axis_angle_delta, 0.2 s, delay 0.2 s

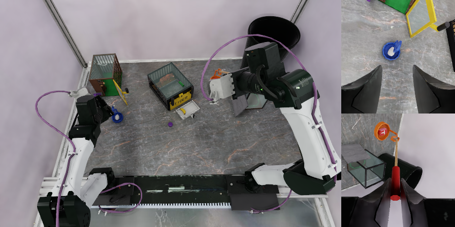R 277 -196 405, 65 35 -68, 65 22 73, 13. L 292 327 182, 82 19 -54, 39 -87 29, 46. Camera -176 1 949, 50 4 -86, 0 -100 -4

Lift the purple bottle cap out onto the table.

right position: 0.4 5.3 -1.2; rotation: 0.10 0.24 0.96 2.6; gripper: 0.0
left gripper: 4.6
